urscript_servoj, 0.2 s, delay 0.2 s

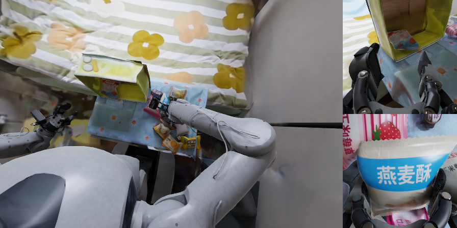R joints 7 -51 -49 -101 -27 3 23, 375 -152 46, 24 29 -93, 96 -22 18, 99. L joints 84 -17 -10 -84 35 4 80, 239 350 147, 84 -54 1, -54 -84 1, 55. Camera 215 -202 868, 14 3 -99, 19 -98 0
servoj([0.1235, -0.8859, -0.8506, -1.7626, -0.4725, 0.0541, 0.4056]) # right
rq_move(46) # right
servoj([1.4642, -0.3002, -0.1767, -1.4629, 0.6155, 0.0774, 1.3978]) # left
rq_move(139) # left

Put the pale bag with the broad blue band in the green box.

servoj([0.2045, -0.8334, -0.8546, -1.8510, -0.4623, 0.0392, 0.4516]) # right
rq_move(53) # right
rq_move(138) # left
